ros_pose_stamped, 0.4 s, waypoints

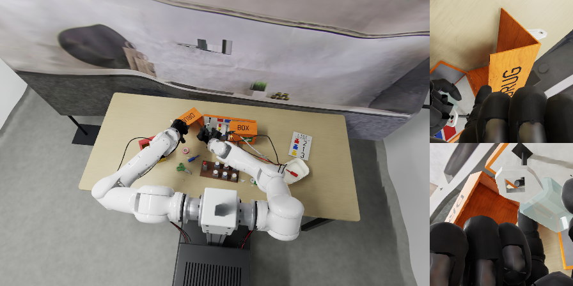R 578 102 89, 93 -27 -25, -24 -96 12, 32, tips -42 -141 186, -25 -180 187, -25 -129 97, -21 -133 86, 2 -125 79. L 476 248 165, 7 -1 -100, 100 -5 7, 67, tips -62 106 201, -36 189 202, -20 121 109, -9 124 99, 0 122 84. Camera -181 10 1372, 46 3 -89, 10 -100 1
right_pose: {position: {x: 0.5778, y: 0.1022, z: 0.0894}, orientation: {x: 0.790, y: -0.060, z: 0.598, w: 0.123}}
right_gripper: {position: 0.0321}
right_thumb: {thumb_x: -0.0420, thumb_y: -0.1413, thumb_z: 0.1865}
right_index: {index_x: -0.0252, index_y: -0.1802, index_z: 0.1870}
right_middle: {middle_x: -0.0254, middle_y: -0.1289, middle_z: 0.0974}
right_ring: {ring_x: -0.0209, ring_y: -0.1335, ring_z: 0.0864}
right_little: {little_x: 0.0020, little_y: -0.1246, little_z: 0.0792}
left_pose: {position: {x: 0.4764, y: 0.2479, z: 0.1646}, orientation: {x: 0.725, y: 0.688, z: 0.021, w: 0.027}}
left_gripper: {position: 0.0671}
left_thumb: {thumb_x: -0.0618, thumb_y: 0.1061, thumb_z: 0.2008}
left_index: {index_x: -0.0359, index_y: 0.1885, index_z: 0.2024}
left_middle: {middle_x: -0.0204, middle_y: 0.1212, middle_z: 0.1095}
left_ring: {ring_x: -0.0087, ring_y: 0.1236, ring_z: 0.0990}
left_little: {little_x: -0.0005, little_y: 0.1215, little_z: 0.0843}

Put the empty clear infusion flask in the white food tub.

right_pose: {position: {x: 0.4860, y: 0.0206, z: 0.1334}, orientation: {x: 0.836, y: -0.251, z: 0.467, w: 0.141}}
right_gripper: {position: 0.0000}
right_thumb: {thumb_x: -0.0420, thumb_y: -0.1416, thumb_z: 0.1864}
left_pose: {position: {x: 0.4762, y: 0.2479, z: 0.1643}, orientation: {x: 0.725, y: 0.688, z: 0.021, w: 0.027}}
left_gripper: {position: 0.0683}
left_thumb: {thumb_x: -0.0614, thumb_y: 0.1062, thumb_z: 0.2009}
left_index: {index_x: -0.0357, index_y: 0.1883, index_z: 0.2023}
